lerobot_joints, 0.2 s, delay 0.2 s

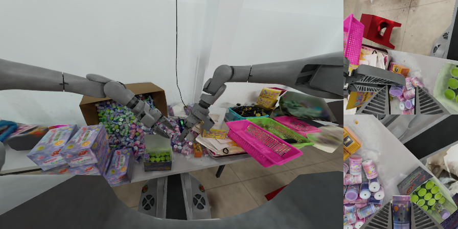R joints 18 -49 -104 -104 -70 65 -2, 194 -45 178, -2 40 -91, -77 57 27, 28. L joints -37 65 135 -116 -7 -31 -33, 170 23 244, 4 -68 -73, -33 69 -65, 41. Base. Camera -241 24 603, 86 -1 -50, -1 -100 0
{"right_j1.pos": 18.3, "right_j2.pos": -48.5, "right_j3.pos": -104.0, "right_j4.pos": -104.1, "right_j5.pos": -69.6, "right_j6.pos": 65.3, "right_j7.pos": -2.3, "right_grip.pos": 23, "left_j1.pos": -37.5, "left_j2.pos": 65.2, "left_j3.pos": 134.6, "left_j4.pos": -115.8, "left_j5.pos": -7.1, "left_j6.pos": -31.3, "left_j7.pos": -32.9, "left_grip.pos": 34, "forward.pos": 0.0, "left.pos": 0.0, "turn_left.pos": 0.0}

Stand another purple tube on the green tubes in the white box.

{"right_j1.pos": 20.8, "right_j2.pos": -55.1, "right_j3.pos": -105.4, "right_j4.pos": -118.3, "right_j5.pos": -101.6, "right_j6.pos": 55.8, "right_j7.pos": -27.7, "right_grip.pos": 20, "left_j1.pos": -34.8, "left_j2.pos": 62.8, "left_j3.pos": 132.6, "left_j4.pos": -111.2, "left_j5.pos": -5.1, "left_j6.pos": -38.1, "left_j7.pos": -29.6, "left_grip.pos": 35, "forward.pos": 0.0, "left.pos": 0.0, "turn_left.pos": 0.0}
